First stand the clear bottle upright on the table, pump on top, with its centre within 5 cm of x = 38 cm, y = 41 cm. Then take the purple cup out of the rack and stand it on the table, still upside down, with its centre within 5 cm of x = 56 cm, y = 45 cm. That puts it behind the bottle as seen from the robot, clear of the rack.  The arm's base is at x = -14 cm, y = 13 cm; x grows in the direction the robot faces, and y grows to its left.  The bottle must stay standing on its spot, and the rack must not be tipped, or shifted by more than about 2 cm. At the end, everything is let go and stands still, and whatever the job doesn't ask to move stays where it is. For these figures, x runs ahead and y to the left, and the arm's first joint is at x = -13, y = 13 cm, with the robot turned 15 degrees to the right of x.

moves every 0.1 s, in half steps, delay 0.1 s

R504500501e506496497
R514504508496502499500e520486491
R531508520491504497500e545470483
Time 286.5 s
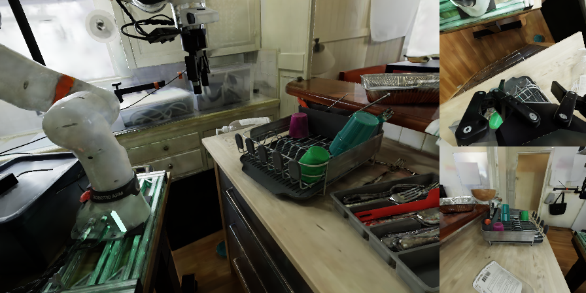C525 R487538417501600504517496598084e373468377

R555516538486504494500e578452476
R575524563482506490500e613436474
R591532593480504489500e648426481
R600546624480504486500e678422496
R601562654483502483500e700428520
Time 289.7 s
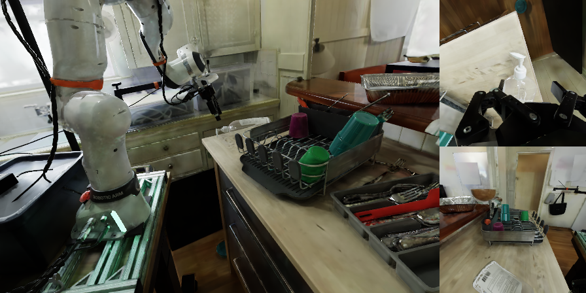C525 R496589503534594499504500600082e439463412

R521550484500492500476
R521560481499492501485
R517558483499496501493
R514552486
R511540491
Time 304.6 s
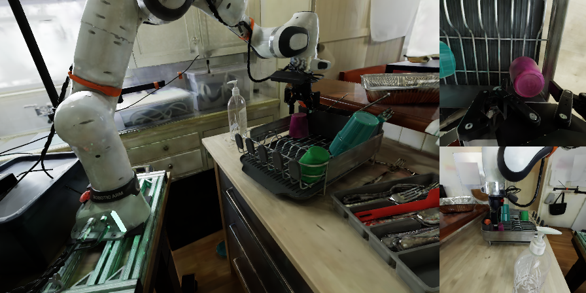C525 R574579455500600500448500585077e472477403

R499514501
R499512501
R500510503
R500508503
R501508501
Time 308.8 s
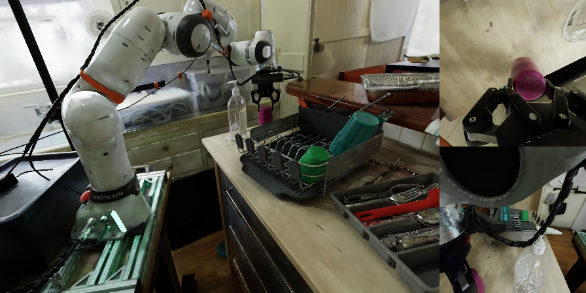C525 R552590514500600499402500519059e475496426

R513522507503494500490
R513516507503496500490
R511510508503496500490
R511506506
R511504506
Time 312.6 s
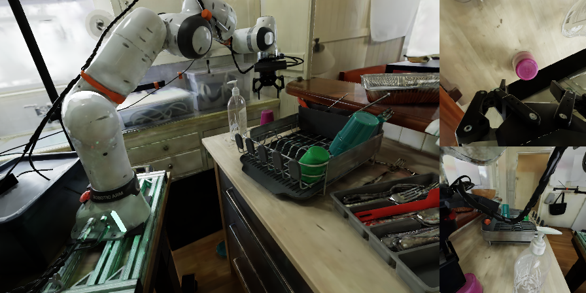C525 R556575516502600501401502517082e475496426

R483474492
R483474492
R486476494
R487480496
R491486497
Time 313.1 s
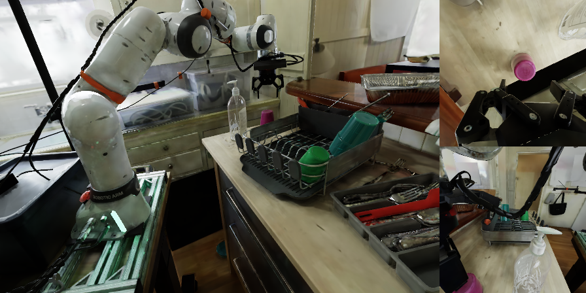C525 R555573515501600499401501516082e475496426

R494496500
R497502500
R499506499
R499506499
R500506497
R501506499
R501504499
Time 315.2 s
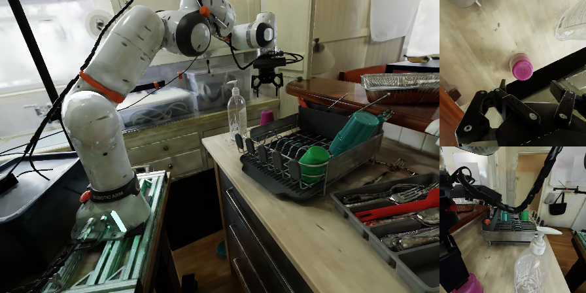C525 R554572515500600500401500516082e474495426

hold
hold
hold
hold
hold
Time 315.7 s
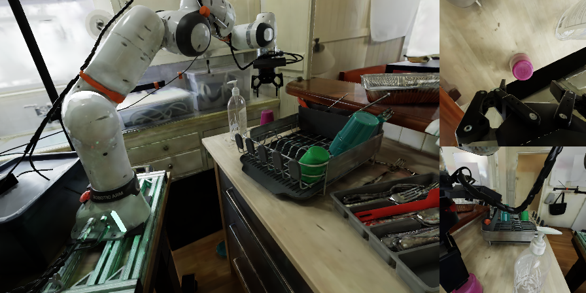C525 R554572515500600500401500516082e474495426

done
